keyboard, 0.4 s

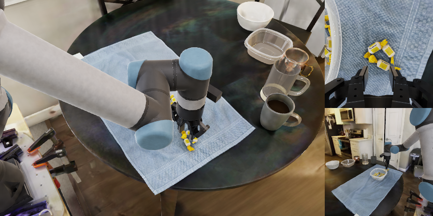R 74 701 459, -1 100 0, 73 1 -68, 33. Camera 768, 0 79 62, 100 0 0

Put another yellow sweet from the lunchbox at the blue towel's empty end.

> a11 r22 w13 q4
